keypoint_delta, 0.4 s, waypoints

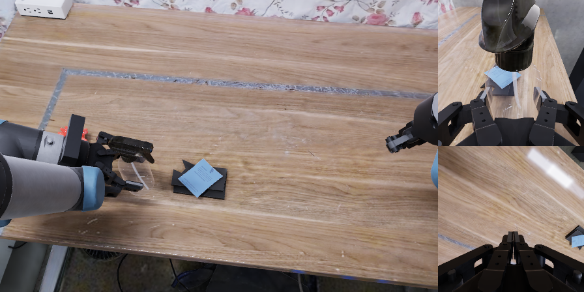R 309 636 413, -15 95 27, -89 -1 -45, 1. L -170 786 442, 88 47 2, 2 0 -100, 56. Camera 877, 0 84 54, 100 0 0

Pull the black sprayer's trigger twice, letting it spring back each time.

R500500500497500498505500502 L609500584489500498504501417
